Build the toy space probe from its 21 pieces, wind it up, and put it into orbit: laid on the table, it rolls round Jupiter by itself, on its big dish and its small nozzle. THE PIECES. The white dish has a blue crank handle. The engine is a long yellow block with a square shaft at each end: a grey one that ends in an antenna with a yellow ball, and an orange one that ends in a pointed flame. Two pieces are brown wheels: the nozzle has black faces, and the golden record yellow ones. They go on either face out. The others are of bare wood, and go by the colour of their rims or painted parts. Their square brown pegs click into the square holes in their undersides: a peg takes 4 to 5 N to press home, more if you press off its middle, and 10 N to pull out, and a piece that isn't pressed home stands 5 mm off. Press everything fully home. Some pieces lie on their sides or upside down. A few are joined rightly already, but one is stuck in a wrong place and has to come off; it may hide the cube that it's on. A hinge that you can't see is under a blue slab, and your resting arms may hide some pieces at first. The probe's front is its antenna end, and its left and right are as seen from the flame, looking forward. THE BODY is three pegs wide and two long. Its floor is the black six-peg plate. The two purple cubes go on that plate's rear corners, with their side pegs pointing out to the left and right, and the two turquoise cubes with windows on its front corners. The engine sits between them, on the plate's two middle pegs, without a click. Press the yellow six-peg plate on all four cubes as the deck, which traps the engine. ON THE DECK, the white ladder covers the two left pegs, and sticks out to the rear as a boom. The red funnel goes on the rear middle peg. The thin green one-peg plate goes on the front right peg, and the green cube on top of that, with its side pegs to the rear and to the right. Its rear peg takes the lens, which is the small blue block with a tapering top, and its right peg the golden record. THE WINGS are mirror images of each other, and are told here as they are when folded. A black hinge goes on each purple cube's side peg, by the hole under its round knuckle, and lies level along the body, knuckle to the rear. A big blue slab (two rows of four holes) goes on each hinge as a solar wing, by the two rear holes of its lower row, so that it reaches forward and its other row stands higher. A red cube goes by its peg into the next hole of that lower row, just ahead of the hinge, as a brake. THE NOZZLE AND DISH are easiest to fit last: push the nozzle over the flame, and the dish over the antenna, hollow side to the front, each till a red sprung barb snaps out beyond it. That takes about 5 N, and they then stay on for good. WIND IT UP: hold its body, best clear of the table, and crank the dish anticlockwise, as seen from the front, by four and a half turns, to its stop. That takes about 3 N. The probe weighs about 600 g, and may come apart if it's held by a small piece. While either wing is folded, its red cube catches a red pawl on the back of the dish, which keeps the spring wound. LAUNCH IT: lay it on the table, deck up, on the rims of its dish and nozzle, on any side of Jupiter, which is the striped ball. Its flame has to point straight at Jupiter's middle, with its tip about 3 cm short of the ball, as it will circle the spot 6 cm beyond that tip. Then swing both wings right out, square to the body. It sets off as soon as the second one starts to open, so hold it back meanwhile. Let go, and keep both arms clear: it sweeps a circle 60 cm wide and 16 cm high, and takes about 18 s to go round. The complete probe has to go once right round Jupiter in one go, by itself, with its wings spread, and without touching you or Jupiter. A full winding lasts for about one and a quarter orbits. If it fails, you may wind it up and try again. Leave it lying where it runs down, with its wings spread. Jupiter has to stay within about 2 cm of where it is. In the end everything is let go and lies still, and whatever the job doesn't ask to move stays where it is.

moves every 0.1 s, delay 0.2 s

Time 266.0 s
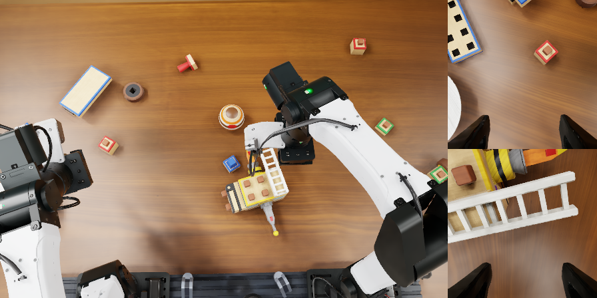C572 R536697317502600499499501600054 L423677298485587547595500531052

R530494529502515501500
R531495527502514501494
R533495526502514502494
R533495525502514502500
R534495524502514502494
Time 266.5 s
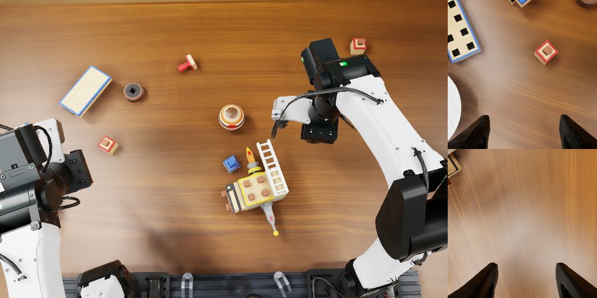C572 R550699328502600498520502598042 L423677298485587547595500531052

R534495521502514501494
R536495520502514501500
R523493515502510501500
R525494514503510501500
R529494514503511501500
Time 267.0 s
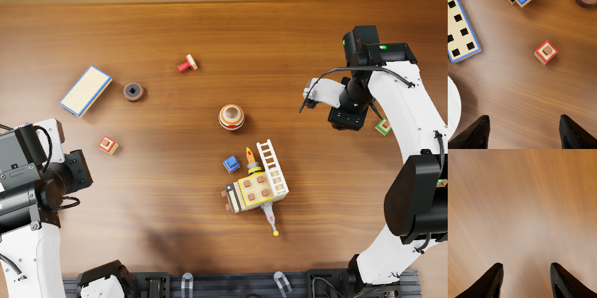C572 R566700335501600498538502593037 L423677298485587547595500531052

R538496516503514501500
R528495514502510501500
R527496512502510501500
R530496511503511500500
R539497510503513500500
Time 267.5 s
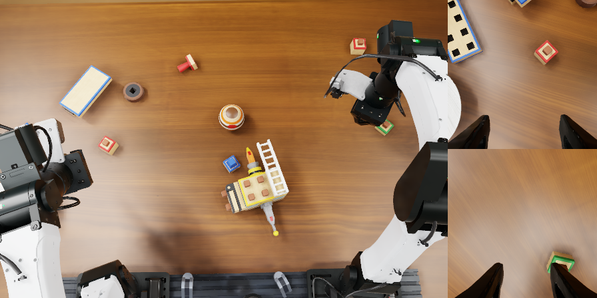C572 R578701338501600498550502587037 L423677298485587547595500531052

R529496509503510500500
R527496508502509500500
R526497508503509500500
R528498508503509500500
R526498506502509500500
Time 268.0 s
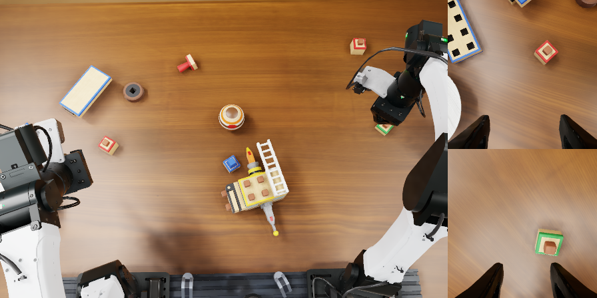C572 R591702339501600497561502579037 L423677298485587547595500531052

R520496508503507500500
R512499508503505500500
R507501508503503500500
R505503509503502499500
R504505507502502500500
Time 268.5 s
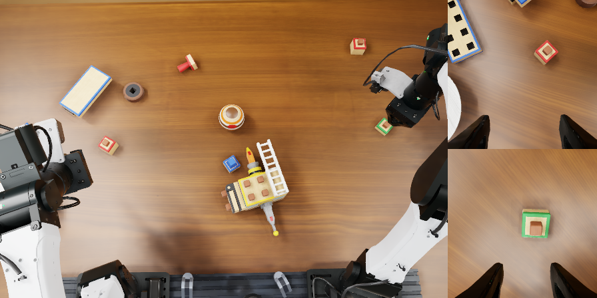C572 R598704339500600497567502574037 L423677298485587547595500531052

R503506504
R503508502
R502508500
R501507499
R500505499
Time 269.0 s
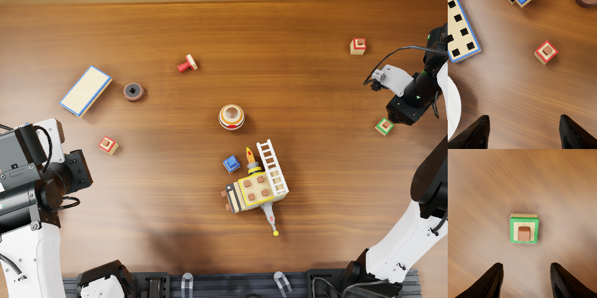C572 R599706341501600500567500574037 L423677298485587547595500531052

R500504499
R500503499
R500503499
hold
hold
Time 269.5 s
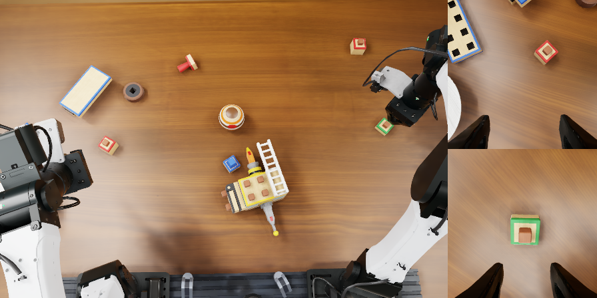C572 R599707340501600499567500574037 L423677298485587547595500531052

hold
hold
hold
hold
hold
R495509502501500502500
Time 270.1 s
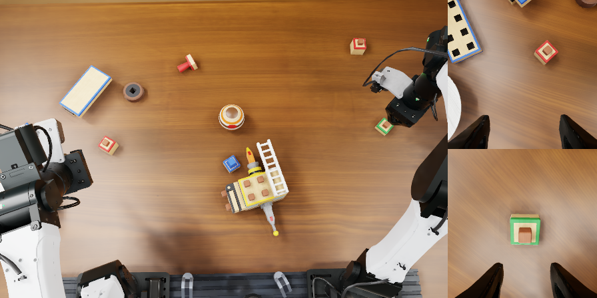C572 R599707340500600499568501573037 L423677298485587547595500531052

R491517504502500504500
R489522502501500504500
R488522501500499504500
R489519501
R490516502
R492510501
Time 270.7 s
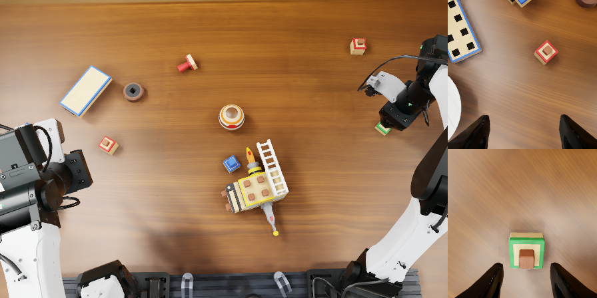C572 R598716341497600501569502573037 L423677298485587547595500531052

R493507501
R493506502
R497505501500499499500
R499503499
R502501498499500498500
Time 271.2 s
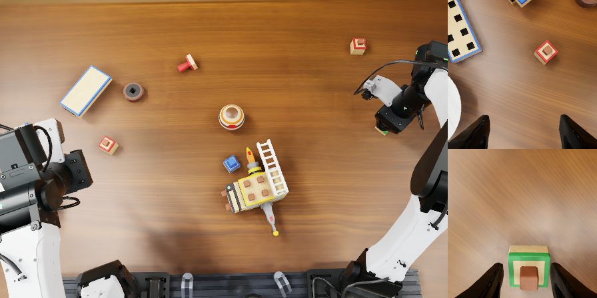C572 R597720341496600501569502572037 L423677298485587547595500531052

R505499499499500497500
R505499499499500496500
R504499499499499496500
R504500499499499497500
R503500499499499497500
R503499499499499497500
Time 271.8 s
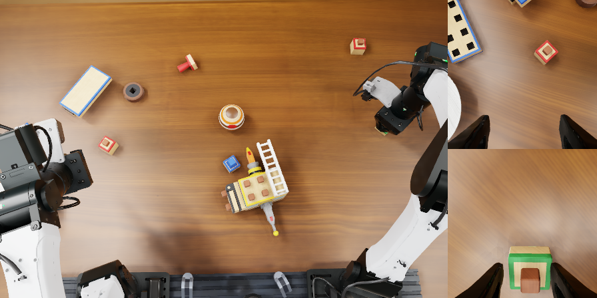C572 R598720341497600500570502572037 L423677298485587547595500531052

R503499499499499497500
R503499499499499497500
R502499500
hold
hold
R500499501500500500470
